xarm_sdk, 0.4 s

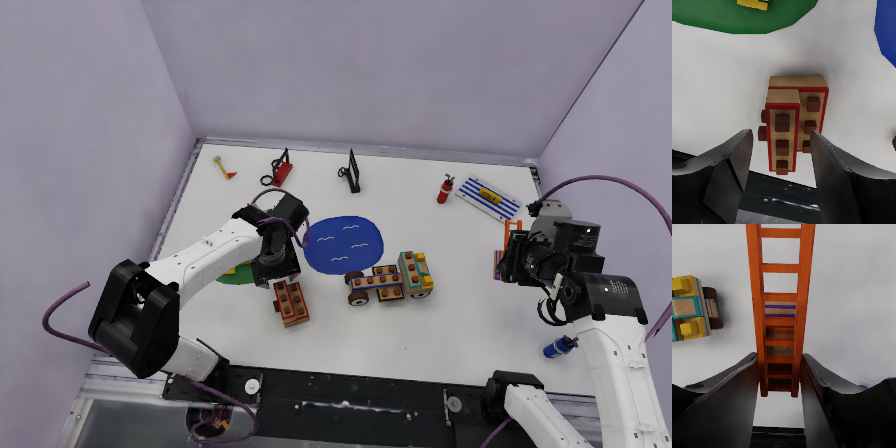R 237 -302 232, 71 1 -71, 1 -100 0, 31. L 228 192 99, 23 10 -97, 39 -92 0, 52. Camera -135 50 882, 56 2 -83, 7 -100 3
right.set_servo_cartesian([237.3, -302.2, 231.6, -179.6, -44.9, 0.5])
right.set_gripper_position(291)
left.set_servo_cartesian([227.6, 192.5, 98.7, -179.8, -14.6, 23.0])
left.set_gripper_position(483)

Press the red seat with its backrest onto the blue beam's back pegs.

right.set_servo_cartesian([238.4, -302.6, 232.6, -179.8, -45.2, 0.4])
right.set_gripper_position(0)
left.set_servo_cartesian([225.9, 190.9, 80.4, -179.8, -14.6, 22.9])
left.set_gripper_position(484)
